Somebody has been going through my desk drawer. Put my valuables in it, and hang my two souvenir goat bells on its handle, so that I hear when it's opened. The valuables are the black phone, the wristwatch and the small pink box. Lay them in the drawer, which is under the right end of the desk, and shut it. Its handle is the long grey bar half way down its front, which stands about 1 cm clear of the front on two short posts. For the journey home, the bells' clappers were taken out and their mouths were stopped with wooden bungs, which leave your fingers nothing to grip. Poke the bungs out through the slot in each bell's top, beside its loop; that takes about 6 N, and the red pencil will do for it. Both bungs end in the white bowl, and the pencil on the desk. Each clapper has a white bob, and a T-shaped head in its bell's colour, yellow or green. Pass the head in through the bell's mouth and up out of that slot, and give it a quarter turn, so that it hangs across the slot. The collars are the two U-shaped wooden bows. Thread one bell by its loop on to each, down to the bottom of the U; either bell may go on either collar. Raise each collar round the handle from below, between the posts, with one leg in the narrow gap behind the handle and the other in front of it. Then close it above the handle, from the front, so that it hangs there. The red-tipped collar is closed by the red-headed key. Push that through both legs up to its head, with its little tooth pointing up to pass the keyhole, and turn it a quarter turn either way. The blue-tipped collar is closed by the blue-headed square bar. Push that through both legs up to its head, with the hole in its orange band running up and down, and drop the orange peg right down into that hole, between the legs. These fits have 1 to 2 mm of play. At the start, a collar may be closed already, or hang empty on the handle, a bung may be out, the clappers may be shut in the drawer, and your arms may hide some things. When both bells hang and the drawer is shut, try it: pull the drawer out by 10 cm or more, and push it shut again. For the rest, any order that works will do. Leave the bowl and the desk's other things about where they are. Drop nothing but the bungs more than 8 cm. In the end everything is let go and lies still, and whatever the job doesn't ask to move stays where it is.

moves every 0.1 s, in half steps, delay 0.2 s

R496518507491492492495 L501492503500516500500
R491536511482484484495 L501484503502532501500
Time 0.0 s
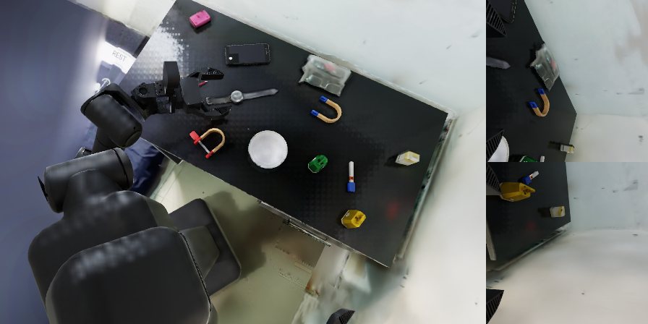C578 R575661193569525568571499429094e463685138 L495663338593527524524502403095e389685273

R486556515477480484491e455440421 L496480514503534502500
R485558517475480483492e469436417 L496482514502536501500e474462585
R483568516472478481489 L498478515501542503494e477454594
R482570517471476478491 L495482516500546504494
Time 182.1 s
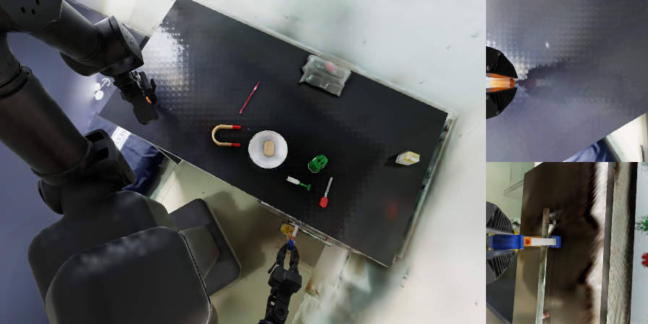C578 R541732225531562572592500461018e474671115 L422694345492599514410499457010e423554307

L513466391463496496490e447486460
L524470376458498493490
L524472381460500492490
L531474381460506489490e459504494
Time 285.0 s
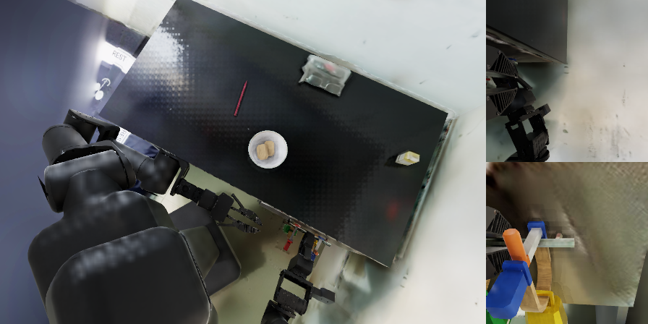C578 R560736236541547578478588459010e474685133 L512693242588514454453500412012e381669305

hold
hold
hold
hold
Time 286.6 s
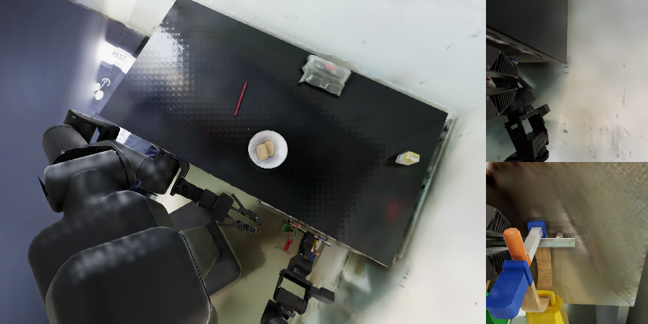C578 R560736236541547578477588459011e474685133 L512693242588514454453500412012e381669305

hold
R499500502500500500510
R499500502500500500510
R500500500500500500508
hold
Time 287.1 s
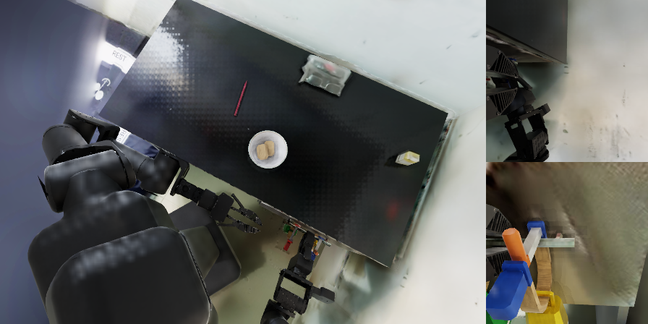C578 R560736236541547578477588459015e474685133 L512693242588514454453500412012e381669305

hold
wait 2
R494492487
R486482473
R476472455
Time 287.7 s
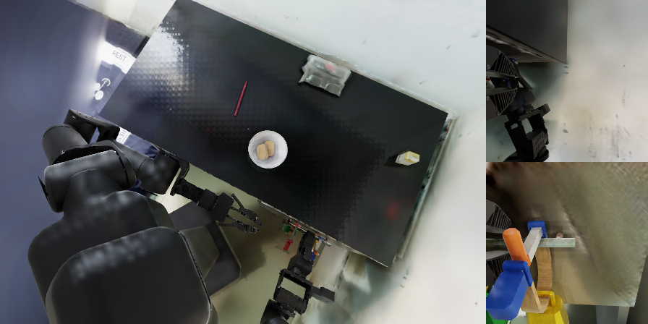C578 R560736236541547578477588459020e474684132 L512693242588514454453500412012e381669305

R473468448
R474472451
R486482473
R488484478
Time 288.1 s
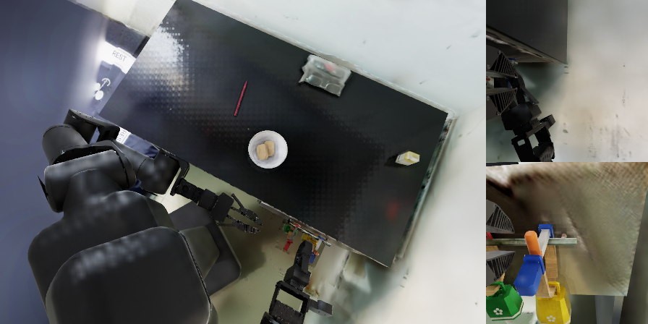C578 R555731227541547578477588459020e469680126 L512693242588514454453500412012e381669305

R487482476
R487484476
R489486479
R491486485
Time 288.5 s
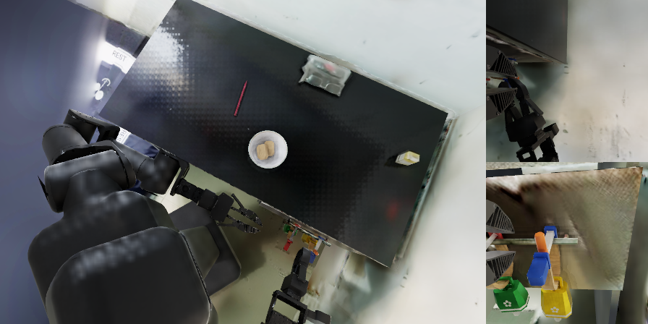C578 R553728222541547578477588459020e466676122 L512693242588514454453500412012e381669305

R493490489
R495490490
R495490490
R495492490
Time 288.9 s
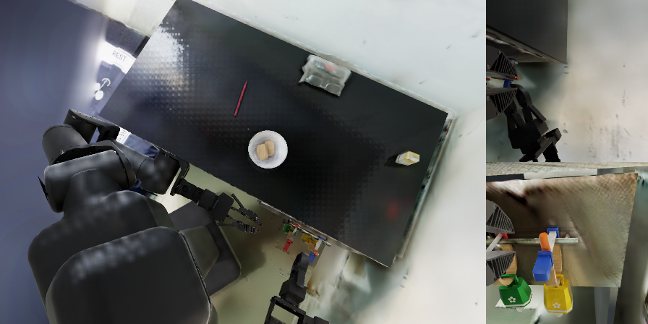C578 R551726219541547578477588459020e464673119 L512693242588514454453500412012e381669305

R494492491
R495492492
R497494498
hold
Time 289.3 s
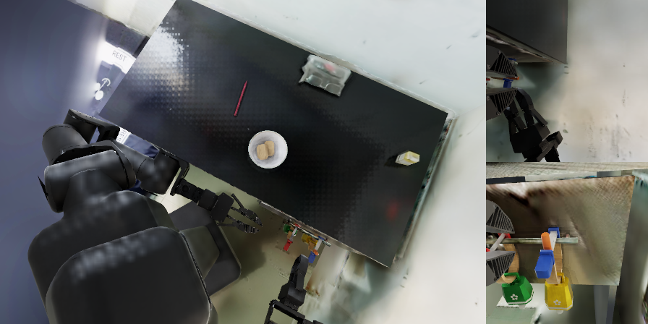C578 R550725217541547578477588459020e462671118 L512693242588514454453500412012e381669305

hold
hold
hold
hold
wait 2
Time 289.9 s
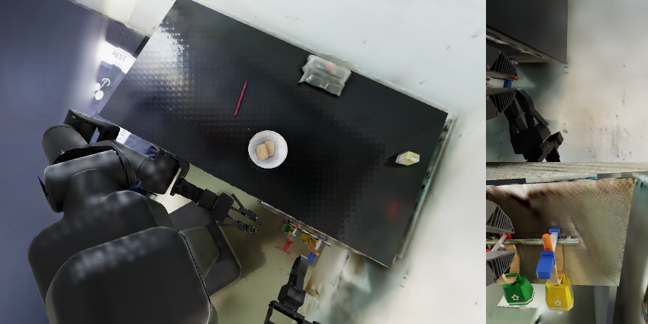C578 R550724217541547578477588459020e462671117 L512693242588514454453500412012e381669305

hold
hold
hold
hold
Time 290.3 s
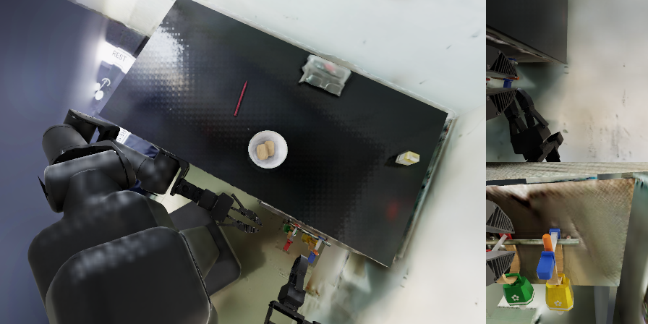C578 R550724217541547578477588459020e462671117 L512693242588514454453500412012e381669305

hold
hold
hold
hold
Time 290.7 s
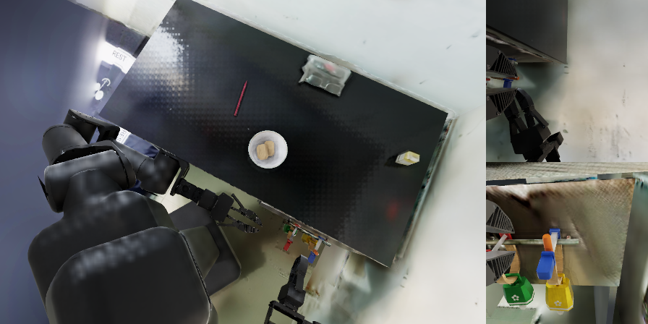C578 R550724217541547578477588459020e462671117 L512693242588514454453500412012e381669305

hold
hold
hold
hold
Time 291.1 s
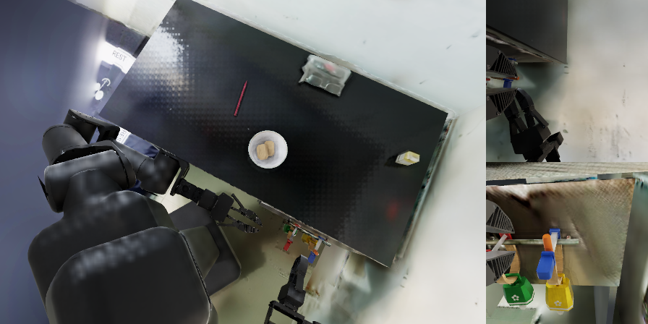C578 R550724217541547578477588459020e462671117 L512693242588514454453500412012e381669305

done
